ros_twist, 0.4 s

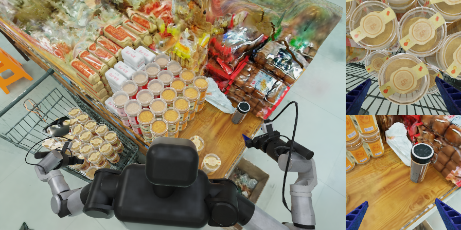R 342 -411 239, 74 32 -59, 39 -92 -1, 103. L 228 604 -109, 39 -2 -92, -7 -100 -1, 102. Camera -96 -38 1200, 46 3 -89, 8 -100 0

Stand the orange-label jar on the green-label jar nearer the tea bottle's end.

right_twist: {linear: {x: 0.000, y: 0.000, z: 0.000}, angular: {x: 0.00, y: 0.00, z: 0.00}}
right_gripper: {position: 0.103}
left_twist: {linear: {x: 0.002, y: -0.001, z: -0.054}, angular: {x: 0.00, y: 0.00, z: 0.00}}
left_gripper: {position: 0.103}
